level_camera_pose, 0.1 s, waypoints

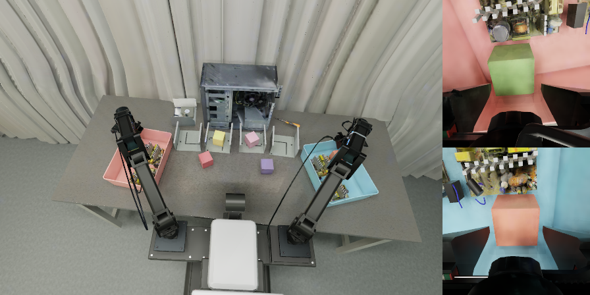R 627 1071 601, 11 99 1, -13 0 99, 72. L -483 1067 680, -22 97 9, -40 -1 -92, 70. Camera 1146, 0 86 51, 100 0 0
R657768400511599501487500599072 L379767420478597509460499408070

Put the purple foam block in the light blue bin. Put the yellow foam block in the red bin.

R652756400511599501488501599082 L385756421479597509460499408082
